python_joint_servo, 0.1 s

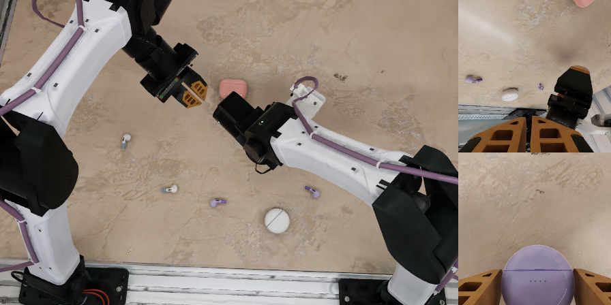R joints 48 111 74 -48 43 82, 329 -112 62, 54 -42 -73, -60 -80 1, 49. L joints -19 118 109 -83 37 -63, 332 79 160, -23 -55 -80, 71 -66 25, 0. Camera 18 16 802, 31 0 -95, 4 -100 1
right.servo_j([0.833, 1.943, 1.295, -0.844, 0.744, 1.431])
right.gripper.move(0.049)
left.servo_j([-0.337, 2.060, 1.906, -1.456, 0.651, -1.093])
left.gripper.move(0.000)

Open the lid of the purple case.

right.servo_j([0.853, 1.797, 1.144, -0.539, 0.585, 1.093])
right.gripper.move(0.042)
